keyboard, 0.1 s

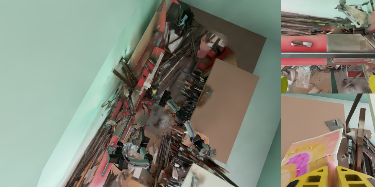R 660 1314 -434, 74 55 -38, -36 -15 -92, 9. L -239 1183 -410, -41 89 19, 41 0 91, 94. Camera 1578, 0 100 9, 100 0 0

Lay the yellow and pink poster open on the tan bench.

R> d6 f3 w9 k1 j1 x9
